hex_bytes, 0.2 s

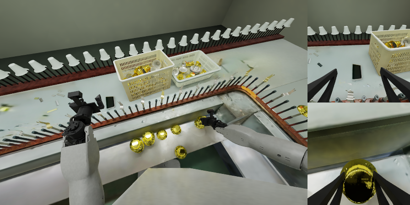R 457 821 336, -6 76 65, 100 0 9, 57. L -348 435 297, -23 26 94, 97 0 24, 89. Base. Head 0 58. Camera 944, 0 85 53, 100 0 0

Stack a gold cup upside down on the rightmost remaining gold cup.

7B08078BB8118037FF9BB80080080080080080001D800800800800800
